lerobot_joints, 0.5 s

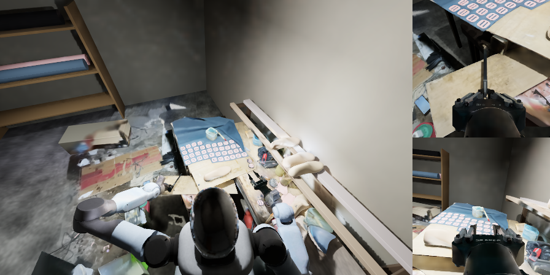R joints -98 60 61 133 32 -20 -20, 430 -284 224, 93 32 -20, 34 -93 10, 39. L joints 138 23 -71 -105 -89 17 -9, 491 282 -10, 49 -26 -83, -51 -86 -3, 10. Camera -120 16 1200, 68 -2 -74, -5 -100 -3
{"right_j1.pos": -98.1, "right_j2.pos": 60.3, "right_j3.pos": 60.5, "right_j4.pos": 133.2, "right_j5.pos": 32.4, "right_j6.pos": -20.1, "right_j7.pos": -20.3, "right_grip.pos": 38, "left_j1.pos": 138.4, "left_j2.pos": 22.8, "left_j3.pos": -71.0, "left_j4.pos": -105.4, "left_j5.pos": -88.7, "left_j6.pos": 16.7, "left_j7.pos": -8.5, "left_grip.pos": 10}

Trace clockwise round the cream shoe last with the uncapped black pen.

{"right_j1.pos": -87.3, "right_j2.pos": 54.8, "right_j3.pos": 37.4, "right_j4.pos": 129.3, "right_j5.pos": 8.0, "right_j6.pos": -5.4, "right_j7.pos": -15.8, "right_grip.pos": 32, "left_j1.pos": 130.7, "left_j2.pos": 20.0, "left_j3.pos": -69.2, "left_j4.pos": -112.7, "left_j5.pos": -62.6, "left_j6.pos": 12.9, "left_j7.pos": -0.6, "left_grip.pos": 0}
